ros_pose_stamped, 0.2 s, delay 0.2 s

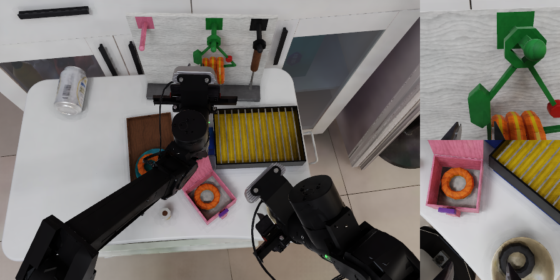R 268 -99 154, 40 35 -85, 67 -75 0, 41. L 556 43 179, 100 -1 -1, -1 -100 -1, 27. Camera 158 12 761, 38 0 -93, 1 -100 0
right_pose: {position: {x: 0.2676, y: -0.0991, z: 0.1541}, orientation: {x: -0.899, y: -0.343, z: -0.257, w: 0.096}}
right_gripper: {position: 0.0414}
left_pose: {position: {x: 0.5560, y: 0.0428, z: 0.1789}, orientation: {x: 0.710, y: -0.007, z: 0.704, w: 0.000}}
left_gripper: {position: 0.0272}

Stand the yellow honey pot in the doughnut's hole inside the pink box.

right_pose: {position: {x: 0.2653, y: -0.0595, z: 0.1423}, orientation: {x: -0.889, y: -0.370, z: -0.248, w: 0.104}}
right_gripper: {position: 0.0416}
left_pose: {position: {x: 0.5109, y: 0.0455, z: 0.1856}, orientation: {x: 0.707, y: -0.002, z: 0.707, w: 0.003}}
left_gripper: {position: 0.0313}
